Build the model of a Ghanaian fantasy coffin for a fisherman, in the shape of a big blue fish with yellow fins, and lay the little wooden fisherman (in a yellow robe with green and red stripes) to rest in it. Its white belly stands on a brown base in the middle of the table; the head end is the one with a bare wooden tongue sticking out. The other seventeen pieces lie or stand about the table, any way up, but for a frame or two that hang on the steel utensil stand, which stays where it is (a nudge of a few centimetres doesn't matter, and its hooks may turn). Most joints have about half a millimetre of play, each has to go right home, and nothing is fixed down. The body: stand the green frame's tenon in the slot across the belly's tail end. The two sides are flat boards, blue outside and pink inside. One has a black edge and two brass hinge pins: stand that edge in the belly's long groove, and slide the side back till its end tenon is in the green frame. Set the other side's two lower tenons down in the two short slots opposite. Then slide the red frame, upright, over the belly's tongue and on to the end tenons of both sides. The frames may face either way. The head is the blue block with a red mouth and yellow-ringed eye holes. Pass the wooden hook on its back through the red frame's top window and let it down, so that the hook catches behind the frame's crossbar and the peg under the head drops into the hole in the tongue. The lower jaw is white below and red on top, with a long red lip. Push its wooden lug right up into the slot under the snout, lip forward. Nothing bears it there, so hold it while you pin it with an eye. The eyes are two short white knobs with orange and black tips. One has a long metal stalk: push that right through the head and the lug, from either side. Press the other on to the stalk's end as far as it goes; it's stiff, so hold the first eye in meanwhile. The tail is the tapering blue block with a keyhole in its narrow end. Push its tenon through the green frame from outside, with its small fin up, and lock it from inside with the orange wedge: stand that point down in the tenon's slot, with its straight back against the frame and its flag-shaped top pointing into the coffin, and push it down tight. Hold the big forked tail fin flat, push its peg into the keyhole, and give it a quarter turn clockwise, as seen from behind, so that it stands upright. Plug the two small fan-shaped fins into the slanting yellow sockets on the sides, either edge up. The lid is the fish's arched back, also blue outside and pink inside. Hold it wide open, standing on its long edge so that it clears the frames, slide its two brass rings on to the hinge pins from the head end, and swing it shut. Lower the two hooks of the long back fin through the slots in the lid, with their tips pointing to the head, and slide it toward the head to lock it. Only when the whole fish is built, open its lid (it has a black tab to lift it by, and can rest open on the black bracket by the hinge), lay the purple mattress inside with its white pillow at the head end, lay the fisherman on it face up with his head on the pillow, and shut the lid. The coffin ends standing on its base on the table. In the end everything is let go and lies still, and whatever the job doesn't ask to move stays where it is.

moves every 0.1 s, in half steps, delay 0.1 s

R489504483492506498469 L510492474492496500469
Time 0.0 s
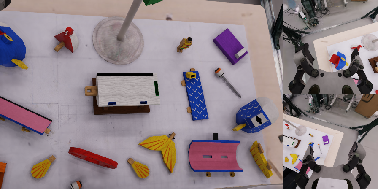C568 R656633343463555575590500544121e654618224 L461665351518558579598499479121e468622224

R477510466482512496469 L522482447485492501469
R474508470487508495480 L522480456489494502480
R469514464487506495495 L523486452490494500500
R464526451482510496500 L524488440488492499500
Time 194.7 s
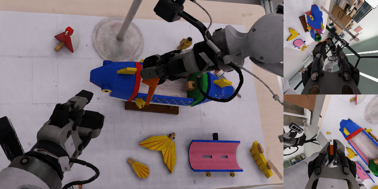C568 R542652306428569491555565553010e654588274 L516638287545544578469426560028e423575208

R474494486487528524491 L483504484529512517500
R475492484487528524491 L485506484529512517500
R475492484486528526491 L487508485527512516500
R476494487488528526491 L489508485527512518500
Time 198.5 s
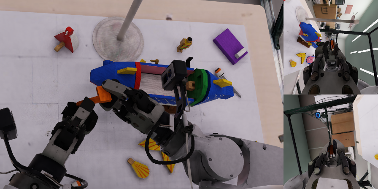C568 R521646299418504557497599488010e647619244 L517645288546512588502401513011e430591205

L499498504
L499498504
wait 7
R498500500500500500515
R498500500500500500515
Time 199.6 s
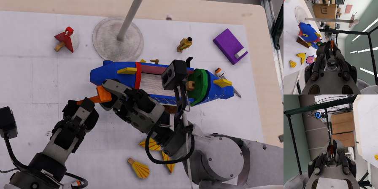C568 R521646299418504557497599488010e647619244 L517645289546511588502401512005e430591205

R500500498498500500512
hold
hold
R502504502
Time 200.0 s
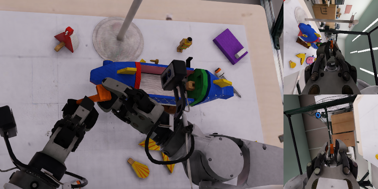C568 R521646299418504557496599487024e647619244 L517645289546511588502401512005e430591205

hold
R512500492
R524500485
R531500480
R531502480
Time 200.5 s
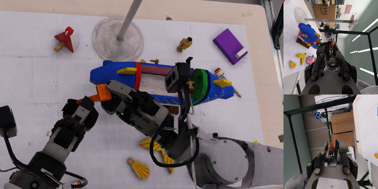C568 R524646297418505557496599487024e649618243 L517645289546511588502401512005e430591205

R531502480
R531502478
R530504484506494493500
R531506488510488490500
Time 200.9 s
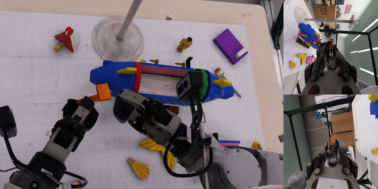C568 R529645293418505557497599487024e655615241 L517645289546511588502401512005e430591205

R537506498516482483500
R543506501519480480500
R550504507521478478500
R552508505522476476500
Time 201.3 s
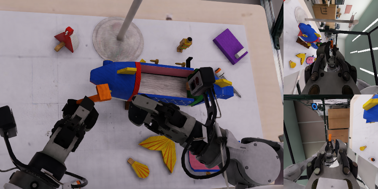C568 R536646291412509546509600499024e662608243 L517645289546511588502401512005e430591205

R553508512522478476500
R550508513522478476500
R552506514522476476500
R552506516522476476500
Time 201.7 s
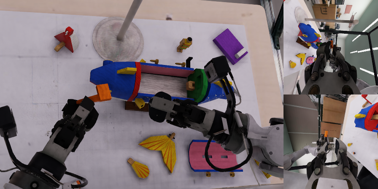C568 R546648292407518531524596517024e669598245 L517645289546511588502401512005e430591205

R553508520522478476500
R554508522521478478500
R554508526523478478500
R553508528524478477500
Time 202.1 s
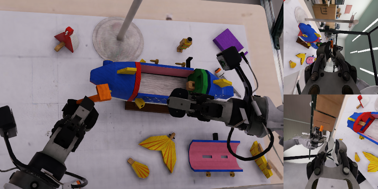C568 R555650293406529517534587535024e673591246 L517645289546511588502401512005e430591205

R552508526522478476500
R553508528521478478500
R551508528523478478500
R551508530524478477500
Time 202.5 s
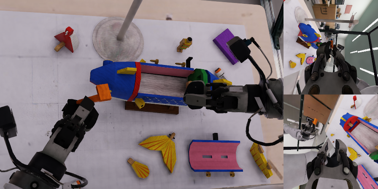C568 R565652297410542506539574554024e675586248 L517645289546511588502401512005e430591205

R549508529521478478500
R548508531521478478500
R549510529521478478500
R547508529521476478500
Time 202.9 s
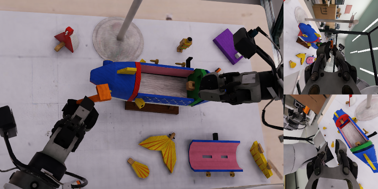C568 R575655301417556498538559571024e675583250 L517645289546511588502401512005e430591205

R545508528521476478500
R541508529523478478500
R539510527521478478500
R540510523521476478500
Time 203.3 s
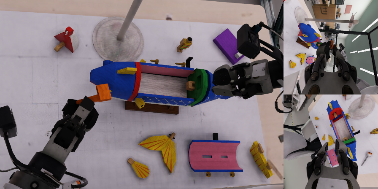C568 R584657305428569494532541585024e675582252 L517645289546511588502401512005e430591205

R538510525521476480500
R536510522521476480500
R534512522521476478500
R531512519519480480500
